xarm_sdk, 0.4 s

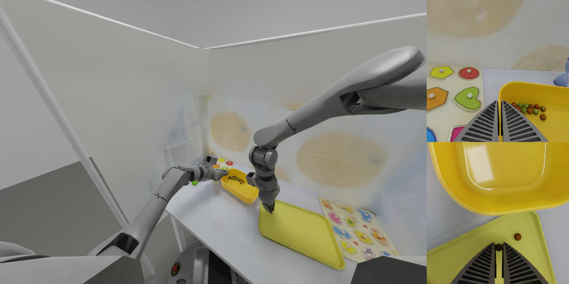R 244 -259 23, 1 -31 -95, 67 -71 23, 10. L 479 -62 53, 57 -66 -49, -68 -71 17, 4. Base. Camera -126 24 592, 89 0 -46, 0 -100 0
right.set_servo_cartesian([244.3, -258.6, 23.2, 166.1, 11.6, 40.4])
right.set_gripper_position(74)
left.set_servo_cartesian([478.8, -62.4, 53.3, 161.1, -59.0, -27.2])
left.set_gripper_position(27)
base.move(0.0, 0.0, 0.0)

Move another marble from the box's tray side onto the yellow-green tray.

right.set_servo_cartesian([245.3, -258.5, 23.0, 166.1, 11.5, 40.4])
right.set_gripper_position(180)
left.set_servo_cartesian([478.9, -62.1, 53.5, 161.1, -58.9, -27.2])
left.set_gripper_position(0)
